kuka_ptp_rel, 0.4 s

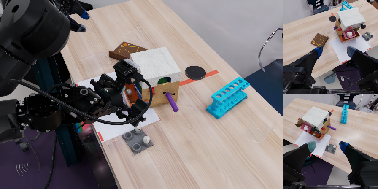R joints -56 21 33 134 40 32 -34, 178 -181 229, 70 39 -60, 42 -90 -10, 69. L joints 11 -106 72 128 -68 19 -41, 172 211 220, 74 -37 -57, -44 -90 1, 71. Camera -18 -644 771, 29 62 -73, 91 -43 0

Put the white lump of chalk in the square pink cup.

R: PTP_REL {A1 -5.80, A2 0.54, A3 -0.36, A4 -1.45, A5 -7.89, A6 -0.83, A7 11.53}
R: GRIP(70.4)
L: GRIP(70.6)
